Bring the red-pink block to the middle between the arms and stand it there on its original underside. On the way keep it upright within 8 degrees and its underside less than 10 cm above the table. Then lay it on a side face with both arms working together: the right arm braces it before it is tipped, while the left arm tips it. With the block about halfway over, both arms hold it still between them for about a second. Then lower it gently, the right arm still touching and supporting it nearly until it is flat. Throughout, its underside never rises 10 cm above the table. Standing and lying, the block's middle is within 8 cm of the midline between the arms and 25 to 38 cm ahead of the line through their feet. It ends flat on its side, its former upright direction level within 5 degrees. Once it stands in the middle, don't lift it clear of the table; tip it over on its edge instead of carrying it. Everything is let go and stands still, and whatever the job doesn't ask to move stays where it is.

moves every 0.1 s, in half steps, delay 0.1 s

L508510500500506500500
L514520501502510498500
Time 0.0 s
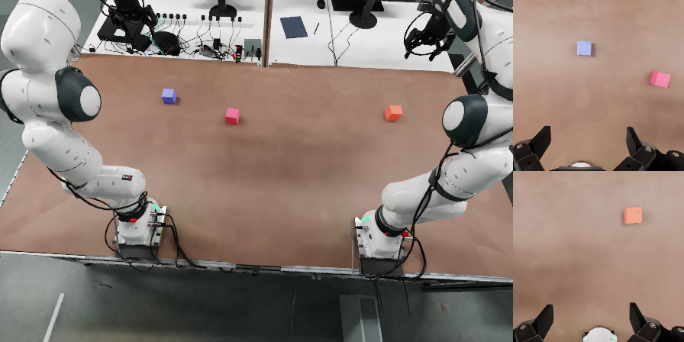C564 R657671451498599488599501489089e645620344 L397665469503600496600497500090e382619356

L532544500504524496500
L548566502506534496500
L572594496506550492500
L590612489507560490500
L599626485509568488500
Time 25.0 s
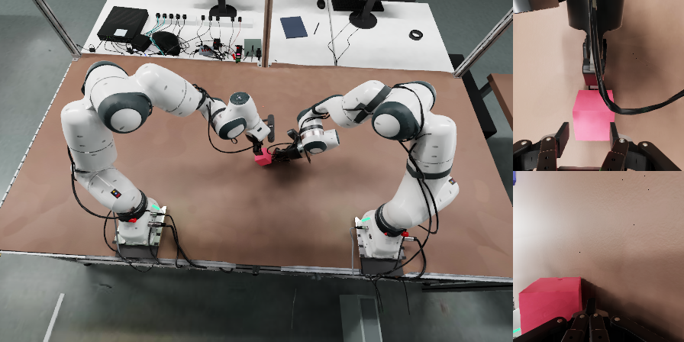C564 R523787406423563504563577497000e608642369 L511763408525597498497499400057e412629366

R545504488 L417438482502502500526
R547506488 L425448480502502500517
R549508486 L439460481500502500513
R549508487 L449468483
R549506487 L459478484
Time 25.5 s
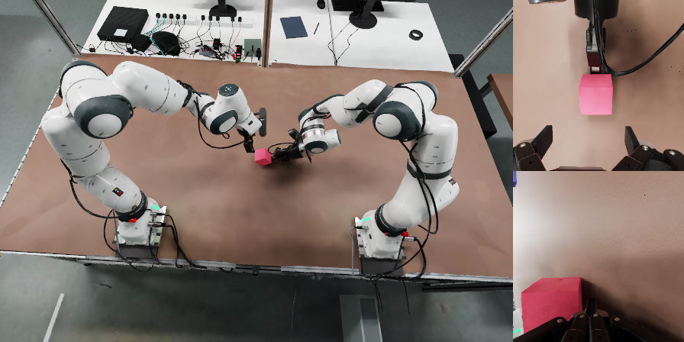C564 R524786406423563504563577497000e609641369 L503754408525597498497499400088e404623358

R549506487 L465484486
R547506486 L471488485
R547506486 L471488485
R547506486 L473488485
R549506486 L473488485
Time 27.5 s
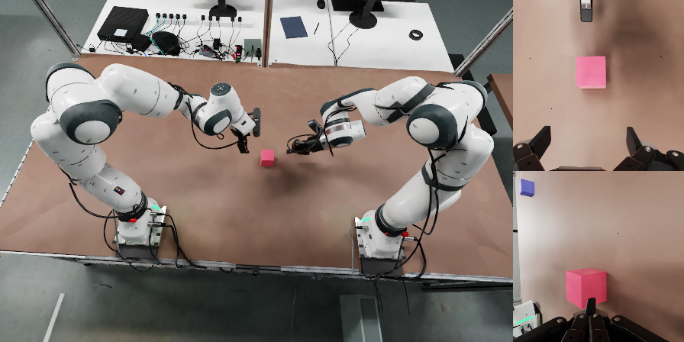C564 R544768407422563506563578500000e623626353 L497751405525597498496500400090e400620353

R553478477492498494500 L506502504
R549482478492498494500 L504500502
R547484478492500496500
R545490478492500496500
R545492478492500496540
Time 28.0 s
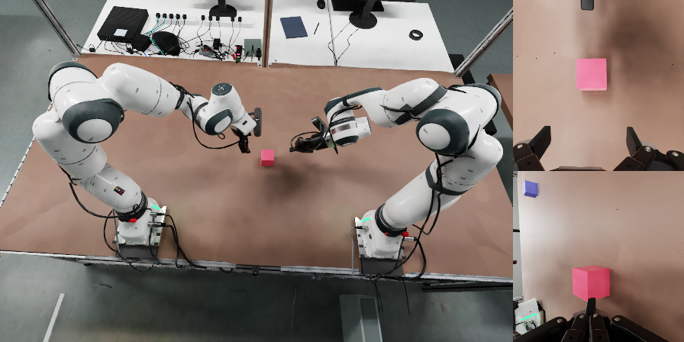C564 R547762406422563506563578500000e626623348 L498751406526597498496499400090e400621354

R545492480492498496540
R545490480492498494540
R543494480492498494540
R539498480492500494540
R537504480492500496540
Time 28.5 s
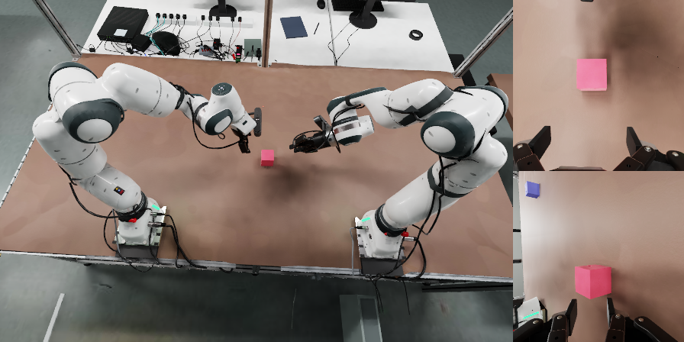C564 R548760406422563506563578500045e627622345 L498751406526597498496499400090e400621354

R537506480492498496538
R535508480492498496525
R535508482494498494512
R529504485494500496500
R519500489
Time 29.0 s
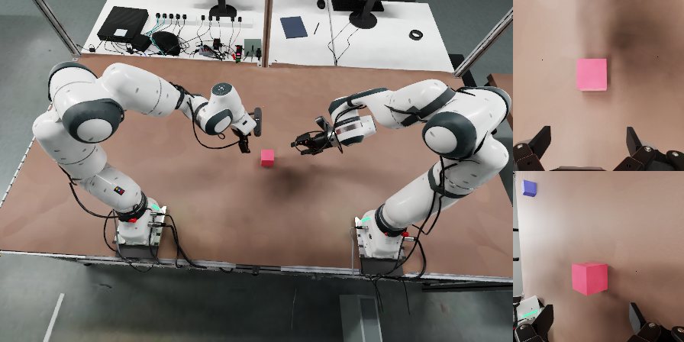C564 R551761405423564504564577498089e628621344 L498751406526597498496499400090e400621354

R510498492
R502498498
hold
hold
R496502502
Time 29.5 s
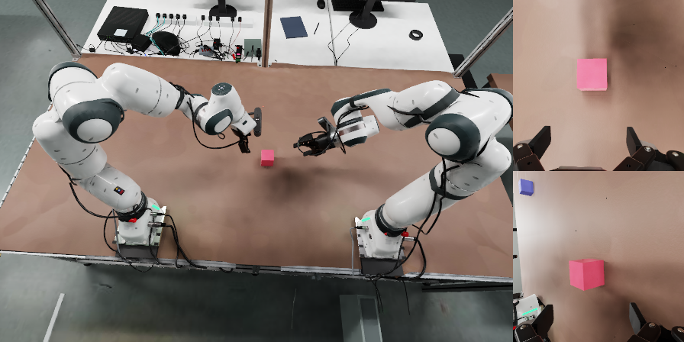C564 R553760403423564503564577497089e629621343 L498751406526597498496499400090e400621354

R496502502
R496502502
R496502502
R496502502
R496502502
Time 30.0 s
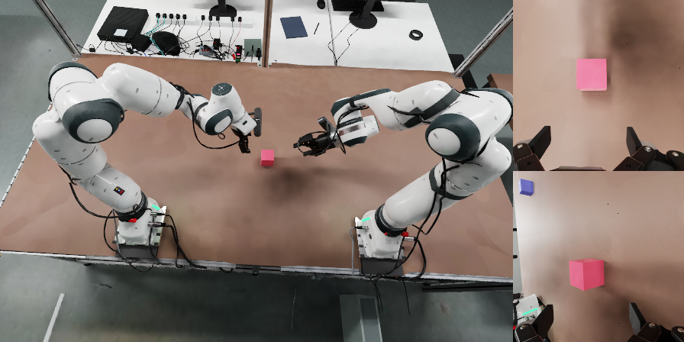C564 R553760403423564503564577497089e629621343 L498751406526597498496499400090e400621354

R496502502
R496502502
R496502502
R498502502
hold
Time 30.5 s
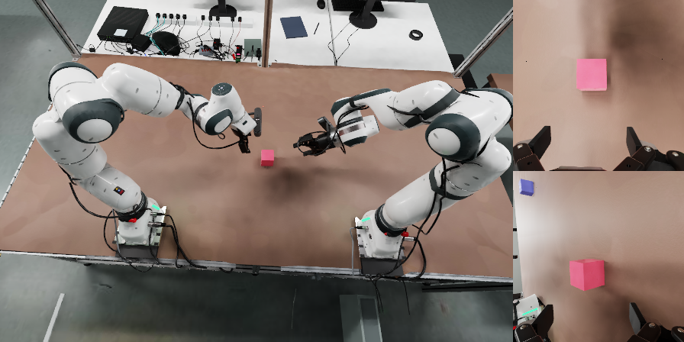C564 R553760404423564503564577497089e629621343 L498751406526597498496499400090e400621354

R498504500
done
